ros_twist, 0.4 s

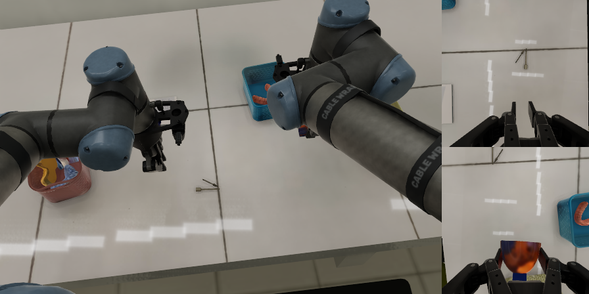R 518 -168 142, -2 4 -100, 99 11 -2, 62. L 427 169 117, -1 -10 -99, -99 -10 2, 24. Camera 8 -11 855, 53 5 -85, 3 -100 -4

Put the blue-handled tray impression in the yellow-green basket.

right_twist: {linear: {x: 0.102, y: -0.252, z: -0.018}, angular: {x: 0.06, y: 0.06, z: -0.67}}
right_gripper: {position: 0.023}
left_twist: {linear: {x: -0.009, y: -0.031, z: -0.019}, angular: {x: 0.04, y: -0.01, z: -0.02}}
left_gripper: {position: 0.024}
